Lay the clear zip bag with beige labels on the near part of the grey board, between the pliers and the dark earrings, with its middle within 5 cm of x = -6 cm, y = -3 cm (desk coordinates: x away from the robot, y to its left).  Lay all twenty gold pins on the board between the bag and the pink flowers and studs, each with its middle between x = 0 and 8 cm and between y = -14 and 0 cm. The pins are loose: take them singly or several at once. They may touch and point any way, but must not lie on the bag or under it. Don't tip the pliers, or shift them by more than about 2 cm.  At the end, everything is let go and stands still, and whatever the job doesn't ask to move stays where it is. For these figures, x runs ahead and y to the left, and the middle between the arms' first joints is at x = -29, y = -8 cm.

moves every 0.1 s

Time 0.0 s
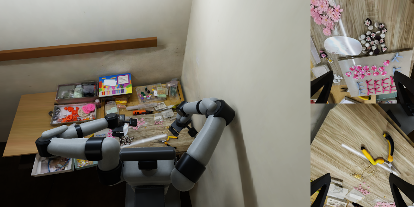C558 R535772375500600497431498428089e558654338 L445772376501600501503500400090e391685322

L499503508
L499508514499502500500
L499511526500503500486
L501514530500504500486
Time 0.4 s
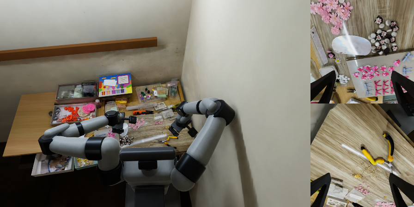C558 R535772375500600497431498428089e558654338 L443775384500600501501501400079e392688325

L501512525499503500494
L502512524499504499490e508508516
L501514529499504499489e510510517
L499513532500503500494
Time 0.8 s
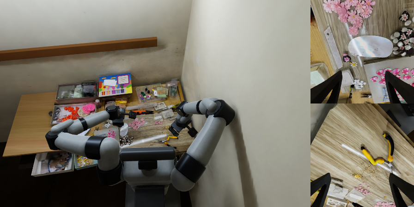C558 R535772375500600497431498428089e558654338 L442780395500600501497501400063e395692332

L502513531499504500489
L502514532499505500489
L501516529499504500494
L501515529499504499489
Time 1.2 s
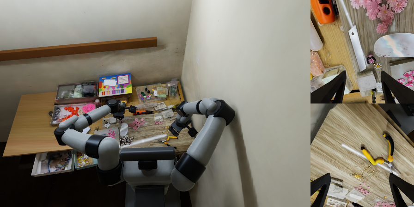C558 R535772375500600497431498428089e558654338 L441785409500600501492501400049e400698338

L501515530499504499489
L501515528499503500494
L503511515
L504509511499503500492
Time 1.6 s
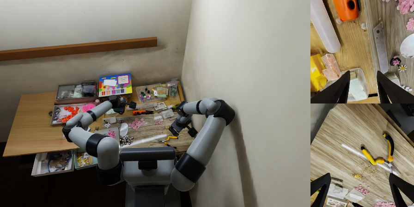C558 R535772375500600497431498428089e558654338 L440789419500600501489501401038e405703344

L502509513499503500492
L500508515
L502508510499502500500
L503507507
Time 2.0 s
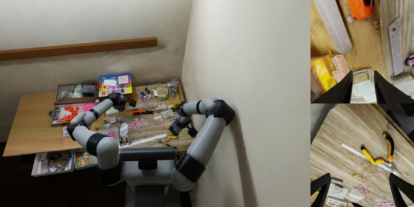C558 R535772375500600497431498428089e558654338 L440791425500600502486502401031e408705347

L502506504
L500505504
L500505504499502500500
L501505503
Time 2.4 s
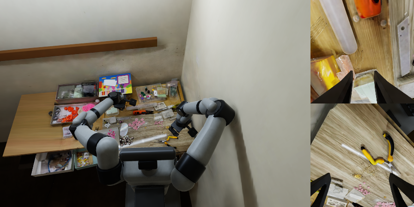C558 R535772375500600497431498428089e558654338 L440792427500600502485502401031e410707348

L501505502
L501505503
L500504502
L501503500
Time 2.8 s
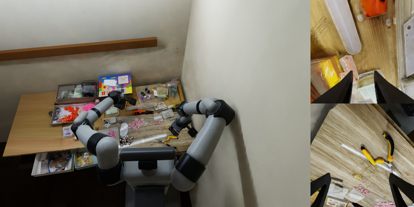C558 R535772375500600497431498428089e558654338 L440792429500600502485502401031e411708349

L501503498
L500503498
L500503498
L500503498
L501502498
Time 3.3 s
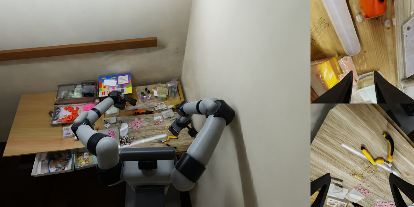C558 R535772375500600497431498428089e558654338 L440793429500600501485501401031e412708349

hold
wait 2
L499505500
L499509500
L499512500
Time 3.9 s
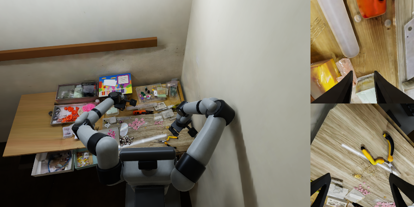C558 R535772375500600497431498428089e558654338 L440795428499600500484500401031e412709349

L499512500
L499511502
L500511502
L500510501
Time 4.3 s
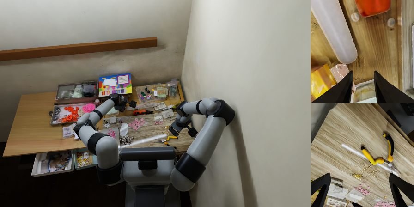C558 R535772375500600497431498428089e558654338 L439800428499600500484499401031e413711350

L501509501
L500505502
L501502503
L501501504
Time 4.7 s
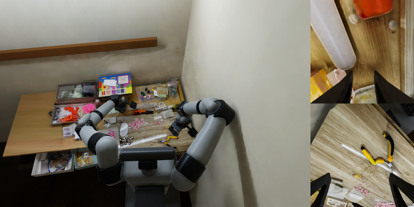C558 R535772375500600497431498428089e558654338 L439802428499600499484499401031e414713350

L500501505
L500501505
L500503503
L501504502
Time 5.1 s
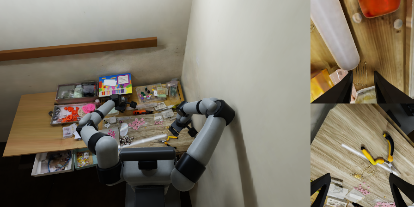C558 R535772375500600497431498428089e558654338 L439802429499600500484500401031e415713351

L501504501
L500504502
L500505502
L500505501
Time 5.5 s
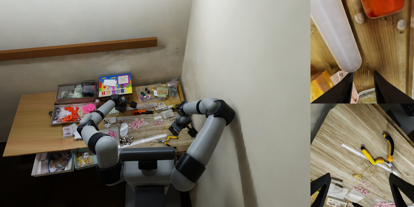C558 R535772375500600497431498428089e558654338 L439803429500600500484500401031e416714351

L500505499
L500505499
L500505499
L500505498
L500505498
L500505499
L500504499
L500504499
L500504499
L500504499
L500504499
L500504499
L500504499
L500504499
L500504499
L500502499
L500500499
L500501499501501499495
L500501499500501499495
L500501499500500500493
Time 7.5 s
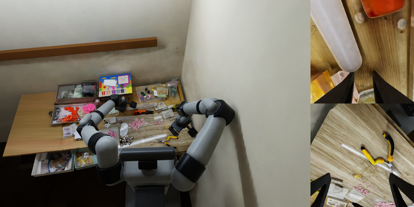C558 R535772375500600497431498428089e558654338 L439803430500600501484501401026e416714351

L501501500500500500493
L500501500500500500493
L500501500500500500493
L500500500501499500493
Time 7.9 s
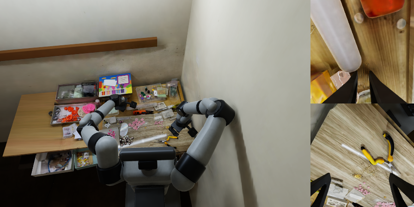C558 R535772375500600497431498428089e558654338 L439803430500600500484500401015e416714351

L500500500501500500493
hold
hold
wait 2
L501498498
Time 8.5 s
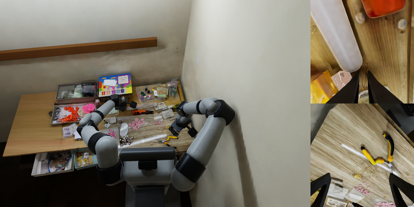C558 R535772375500600497431498428089e558654338 L439803430500600501483501401012e415714350

L502495497
L503491493
L504488491
L502481493
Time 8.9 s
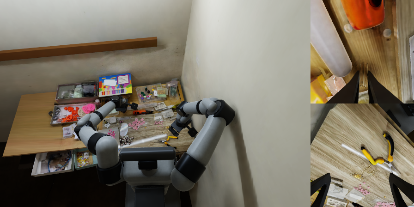C558 R535772375500600497431498428089e558654338 L441802426500600500482500402012e413713349

L501474498
L502471499
L503471497
L501482497
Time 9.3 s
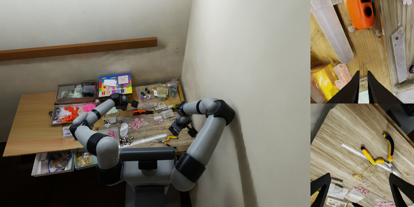C558 R535772375500600497431498428089e558654338 L443793425500600501483502402012e410708348

L498492499
L498498499
L499498499
L499498499
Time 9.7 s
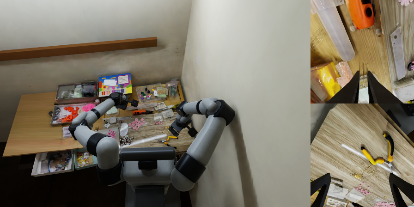C558 R535772375500600497431498428089e558654338 L443791425500600502482502402012e410706348

hold
hold
hold
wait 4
L507499492500498500500
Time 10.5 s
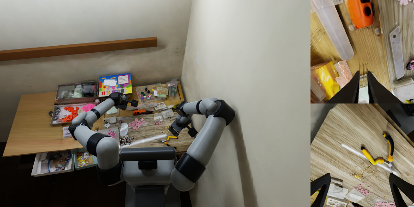C558 R535772375500600497431498428089e558654338 L443791425500600501483501401012e409706348

L513499485
L522498479500498499500
L524497477501496499500
L523497477501496500500
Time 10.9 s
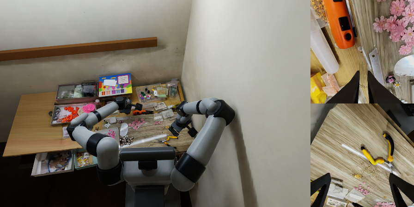C558 R535772375500600497431498428089e558654338 L451791415500600499489499401012e408705346

L522497477501497500500
L524497477502497500500
L526496476502497499500
L518498485
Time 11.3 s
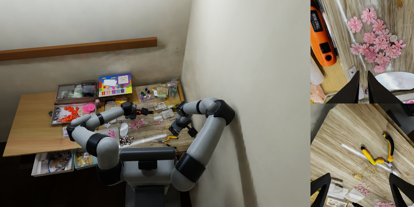C558 R535772375500600497431498428089e558654338 L460789405500600500494500400012e408706345

L518498485501498499500
L521499479501496500500
L528498472501497499500
L523498483
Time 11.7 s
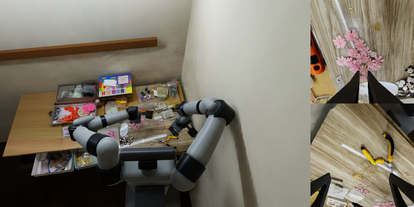C558 R535772375500600497431498428089e558654338 L468788397500600500499500400012e409707346

L519503484501498499500
L518506483501497500500
L521508479500498499500
L516504488
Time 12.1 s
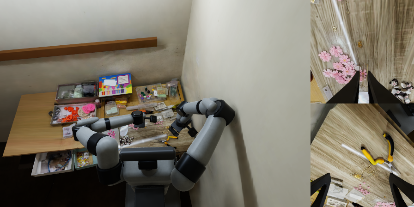C558 R535772375500600497431498428089e558654338 L473790391499600500503500400012e411711347

L509507495
L506511496
L506513494
L505511496
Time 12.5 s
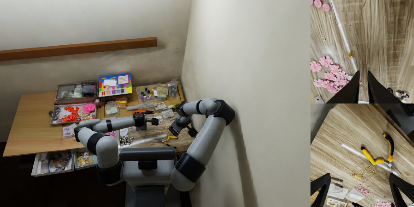C558 R535772375500600497431498428089e558654338 L476794387501600499503499400012e412714346

L504508500
L503506501
L502506501
L501506502
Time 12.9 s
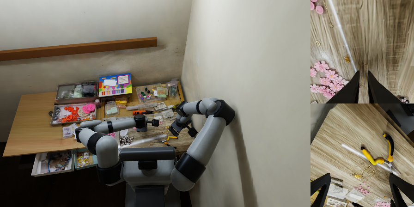C558 R535772375500600497431498428089e558654338 L477796386501600499503499400012e413716346

L502506503
L502507502
L502505502
L502503502
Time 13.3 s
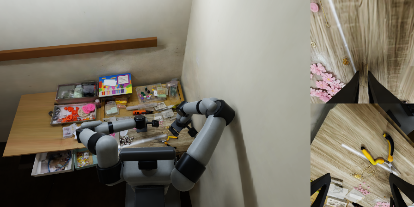C558 R535772375500600497431498428089e558654338 L477798386500600499504499400012e413717346

L502500504
L502500504
L501500504
L501500504
L502500502
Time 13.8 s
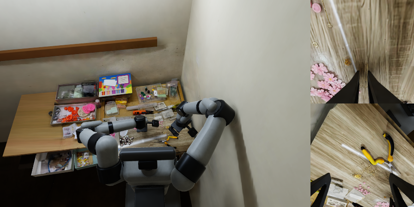C558 R535772375500600497431498428089e558654338 L477798387500600500503500400012e413717346

L502500501
hold
hold
hold
L500501500500500500504
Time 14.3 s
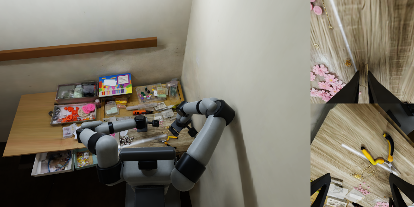C558 R535772375500600497431498428089e558654338 L477798387500600501503501400012e414717346

L500501500
L500501500500500500509
L500500501500500500507
L500499500
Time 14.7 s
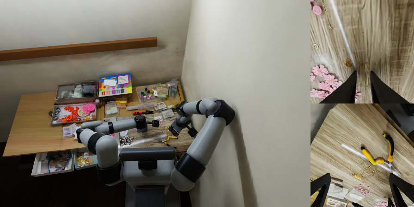C558 R535772375500600497431498428089e558654338 L477798387500600501503501400020e414718346

L500497500
L500489500
L499481500
L498477505500503501500
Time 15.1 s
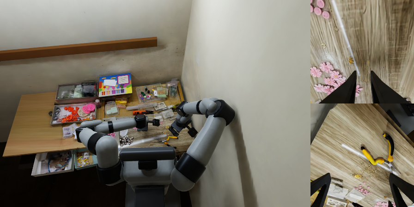C558 R535772375500600497431498428089e558654338 L478794388501600502502502400021e413715347

L493480510500505503500
L490489519501511504500
L487497526502515505500
L483501531503516507500
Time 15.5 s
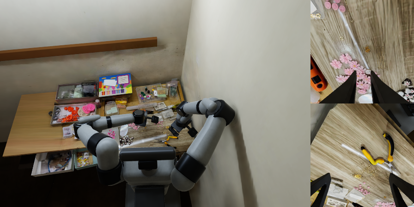C558 R535772375500600497431498428089e558654338 L475790396496600505484504401021e414707349

L485500532503516507500
L486499532503516506505
L489499531502516506505
L487501530502516507500
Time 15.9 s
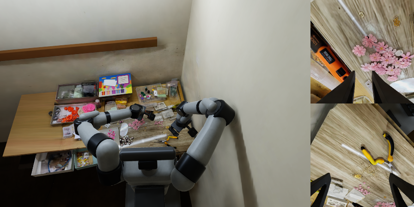C558 R535772375500600497431498428089e558654338 L469791409490599511461506408025e415702351

L488500531503517506500
L488500531503517506500
L487500532503516506500
L489498533503516506505
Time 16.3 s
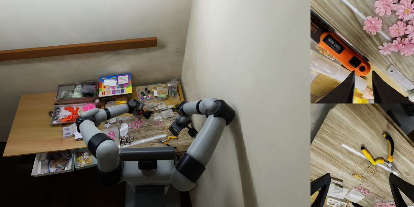C558 R535772375500600497431498428089e558654338 L463793421484597517439504421026e418701353

L491497535504516505500
L492497533504515504500
L492498527503512504500
L494498522503510503500
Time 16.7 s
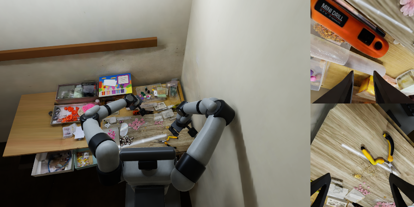C558 R535772375500600497431498428089e558654338 L459793431482595524425502434029e422701355

L499497513502506501500
L499497511502504501500
L499497512502505502500
L498496513502505502500
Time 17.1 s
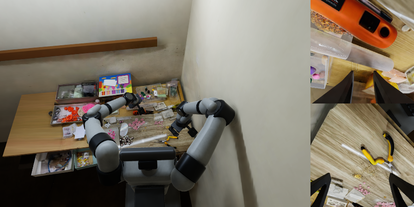C558 R535772375500600497431498428089e558654338 L457793436481594528419501441029e424702356

L498497511501504501500
L499497510501503500500
L499497507501502500500
L500498506501503501500
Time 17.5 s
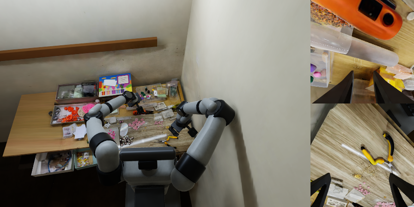C558 R535772375500600497431498428089e558654338 L457793439482594529417501444029e426702357

L499497507501503501500
L499497508501502500500
L499497507501502500500
L500497504
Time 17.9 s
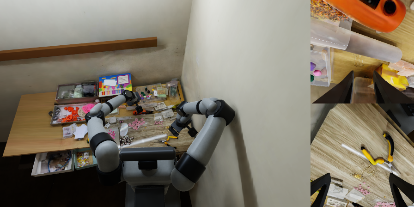C558 R535772375500600497431498428089e558654338 L456793441482594530415500448029e427702358

L501498502
L501498502
L501498502
L500498502
L500498501
L500498501
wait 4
L500504502
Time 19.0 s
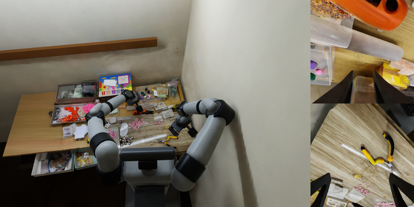C558 R535772375500600497431498428089e558654338 L456793441482593531415500448029e427702358

L499508505
L499512506
L501516502
L503517501
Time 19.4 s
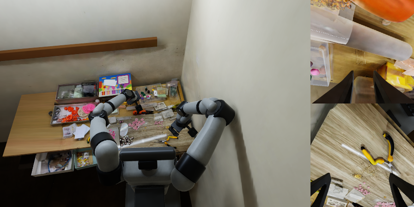C558 R535772375500600497431498428089e558654338 L455795445481593532415501448029e430704359

L502515502
L502510501
L502509500
L501509501
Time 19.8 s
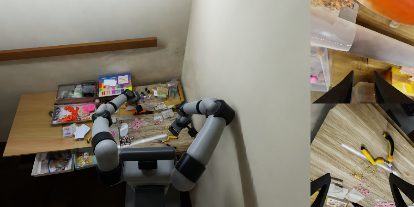C558 R535772375500600497431498428089e558654338 L455799446482593532415501448029e434706360

L501510500
L500508500
L499507500
L499507500
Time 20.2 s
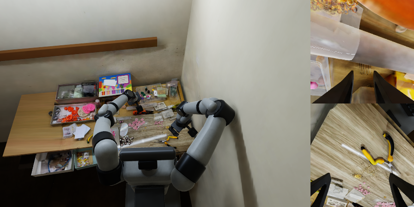C558 R535772375500600497431498428089e558654338 L456801447482593531414501448029e436708361

L498506500
L498506500
L499506499
L498505499
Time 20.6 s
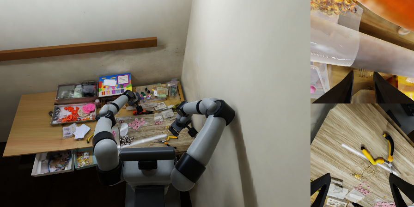C558 R535772375500600497431498428089e558654338 L455802447482593531414501448029e438709361

L499504499
L499503499
L499503499
L499502499
L500502499
L500502499
L500502499
hold
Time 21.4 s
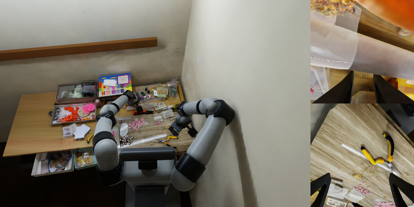C558 R535772375500600497431498428089e558654338 L455803447482593531415501448029e438709361

hold
L500501499500500500495
L500501499500500500495
L500501499500500500493
L500501499500500500493
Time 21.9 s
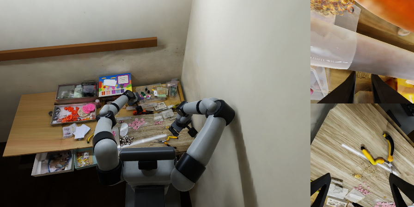C558 R535772375500600497431498428089e558654338 L455803447482593531415501448021e438709361

L501501499500500500493
L501501499500500500493
L501501499500500500493
L500501500500500500494
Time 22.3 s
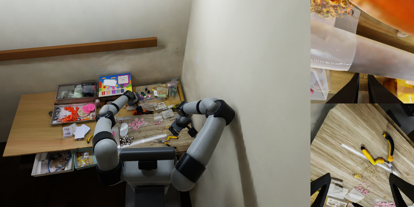C558 R535772375500600497431498428089e558654338 L455803447482593532414501448012e437709361

L500499499
hold
hold
L498496501
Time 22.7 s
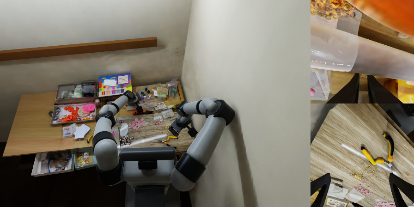C558 R535772375500600497431498428089e558654338 L456803447482593531414501448012e437709361

L498492502
L499489502505500503500
L498487502509500506500
L499477501507499505500
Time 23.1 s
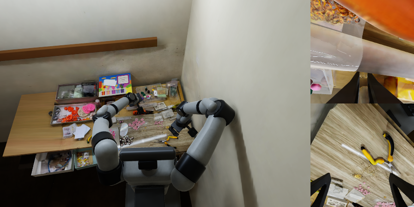C558 R535772375500600497431498428089e558654338 L457800446479590537414501449012e433707359

L497468501504499503500
L498463500503499502500
L498465496
L497480496
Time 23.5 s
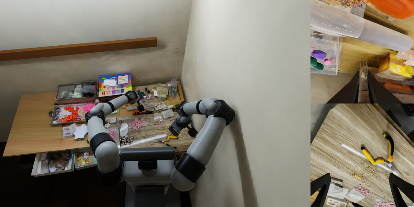C558 R535772375500600497431498428089e558654338 L458788444478589540414501449012e427701358

L495491501
L496497501
L496498501
L496498500
